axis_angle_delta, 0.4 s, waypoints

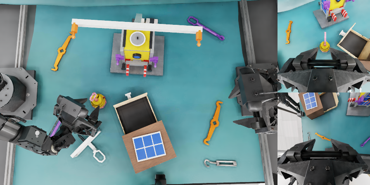R -86 -265 214, -13 41 -90, 99 1 -14, 63. L -47 160 61, 65 -36 -67, -50 -87 -1, 45. Camera -150 0 778, 20 -1 -98, -2 -100 0

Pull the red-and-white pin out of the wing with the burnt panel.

right position: 0.0 0.0 0.0
left position: -4.7 -1.1 3.3; rotation: 0.70 0.61 -0.38 8.0; gripper: 4.5
